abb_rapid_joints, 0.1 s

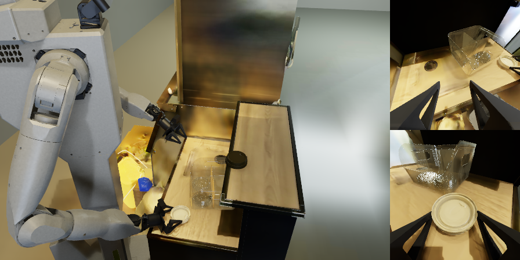R joints 23 -26 34 83 -13 26 -13, 332 -113 29, 90 35 -27, 36 -93 0, 88. L joints -29 45 -10 -107 25 6 16, 400 267 184, 69 -52 -51, -60 -80 0, 60. Camera 306 -1034 1135, 10 82 -56, 99 -12 0
T_ROB_R: MoveAbsJ [23.4,-25.8,33.7,82.7,-12.9,25.7,-12.9], vmax, fine, tool0;
T_ROB_R: g_MoveTo 87.6;
T_ROB_L: MoveAbsJ [-29.4,45.0,-9.8,-107.1,25.3,6.5,16.0], vmax, fine, tool0;
T_ROB_L: g_MoveTo 60.3;

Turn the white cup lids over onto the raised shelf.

T_ROB_R: MoveAbsJ [24.3,-26.7,33.3,85.4,-13.0,24.2,-13.3], vmax, fine, tool0;
T_ROB_R: g_MoveTo 84.0;
T_ROB_L: g_MoveTo 60.1;
